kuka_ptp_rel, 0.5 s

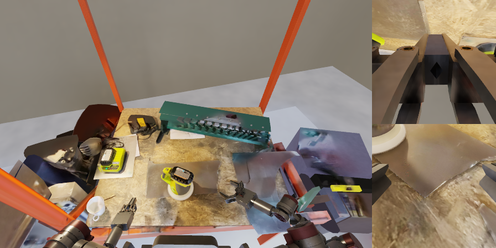R joints 104 -42 -99 -123 52 58 5, 397 -228 122, 62 56 -56, 70 -71 6, 82. L joints 120 91 -34 -129 70 72 115, 313 314 115, 84 -5 -55, -2 99 -13, 0. Camera -82 -9 1206, 68 2 -74, 2 -100 -1

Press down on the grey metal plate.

R: PTP_REL {A1 0.71, A2 -19.89, A3 -22.96, A4 26.45, A5 -12.68, A6 -47.86, A7 -9.87}
L: PTP_REL {A1 -22.57, A2 9.24, A3 -6.02, A4 13.12, A5 -18.94, A6 10.65, A7 13.21}
